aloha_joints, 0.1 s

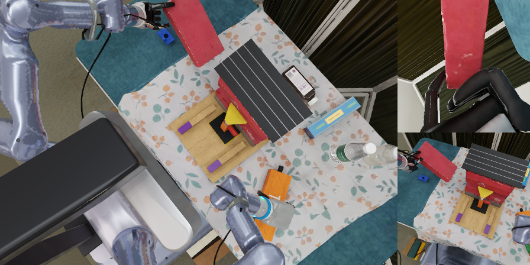R joints 72 -81 23 -95 54 90 -25, 403 -285 95, 42 39 -82, 47 -87 -17, 94, tips -35 39 129, -36 147 138, -33 84 80, -50 84 71, -68 90 65. L joints -59 -51 -13 -80 93 -34 182, 526 423 206, 100 5 1, -2 55 -83, 47, tips 47 58 130, 50 125 138, 39 83 80, 54 85 69, 70 91 59. Camera 247 -77 1108, 10 12 -99, 78 -62 0
[-1.026, -0.889, -0.226, -1.391, 1.621, -0.591, 3.171, 0.47, 0.047, 0.058, 0.130, 0.050, 0.125, 0.138, 0.039, 0.083, 0.080, 0.054, 0.085, 0.069, 0.070, 0.091, 0.059, 1.264, -1.421, 0.395, -1.650, 0.948, 1.574, -0.438, 0.95, -0.035, 0.039, 0.129, -0.036, 0.147, 0.138, -0.033, 0.084, 0.080, -0.050, 0.084, 0.071, -0.068, 0.090, 0.065]

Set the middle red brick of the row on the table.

[-1.113, -0.861, -0.149, -1.471, 1.841, -0.675, 2.999, 0.00, 0.047, 0.058, 0.130, 0.050, 0.125, 0.138, 0.039, 0.083, 0.080, 0.054, 0.085, 0.069, 0.070, 0.091, 0.059, 1.318, -1.525, 0.307, -1.597, 0.923, 1.664, -0.449, 1.00, -0.035, 0.039, 0.129, -0.036, 0.147, 0.138, -0.033, 0.084, 0.080, -0.050, 0.084, 0.071, -0.068, 0.090, 0.065]
